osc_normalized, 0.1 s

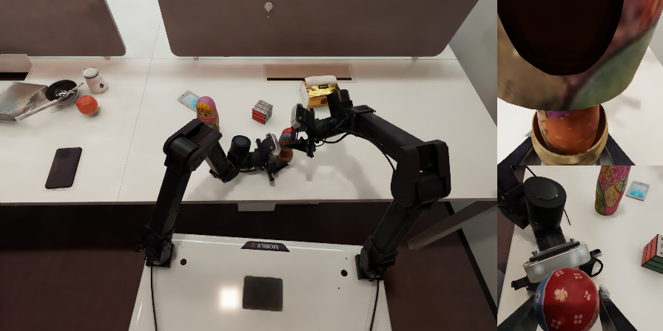R 354 -60 140, 7 82 -57, 100 -9 -1, 48. L 354 -60 25, 31 -92 -23, -95 -32 1, 50. Camera -187 45 866, 51 2 -86, 6 -100 1

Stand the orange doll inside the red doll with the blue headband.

[-0.011, -0.010, -0.070, 0.042, 0.003, 0.001, 0.29, 0.000, -0.002, -0.005, 0.004, 0.004, 0.003, 0.12]
